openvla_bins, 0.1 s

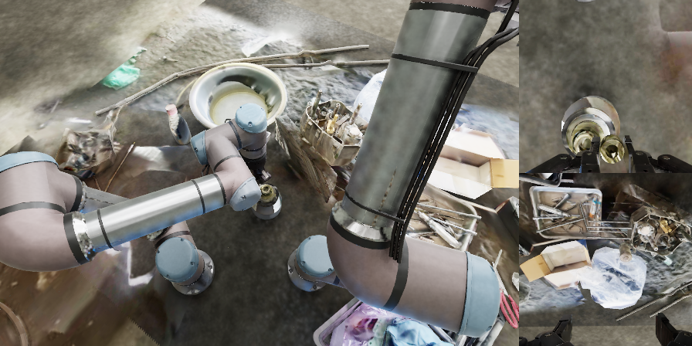R 420 -254 505, 28 8 96, -82 -49 28, 87. L -13 15 948, 3 49 87, -65 -66 39, 26. Camera 1037, -2 -48 -87

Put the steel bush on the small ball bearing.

128 128 128 128 128 128 254 131 130 129 128 129 130 45
